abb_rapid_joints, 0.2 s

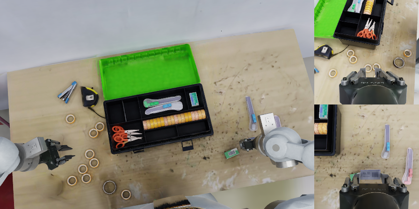R joints 26 3 -112 131 111 -21 46, 237 -326 115, 20 0 -98, 0 -100 0, 51. L joints -57 3 124 -116 -29 21 46, 307 273 177, 10 -44 -89, -98 -20 0, 23. Camera 95 28 1340, 26 -5 -96, -19 -98 0
T_ROB_R: MoveAbsJ [26.2,2.7,-111.9,131.1,110.9,-21.5,46.0], vmax, fine, tool0;
T_ROB_R: g_MoveTo 51.4;
T_ROB_L: MoveAbsJ [-56.6,2.6,123.9,-116.3,-29.0,21.3,46.0], vmax, fine, tool0;
T_ROB_L: g_MoveTo 23.5;

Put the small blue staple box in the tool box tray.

T_ROB_R: MoveAbsJ [27.1,8.9,-110.0,133.3,117.7,-18.1,50.7], vmax, fine, tool0;
T_ROB_R: g_MoveTo 34.7;
T_ROB_L: g_MoveTo 22.5;
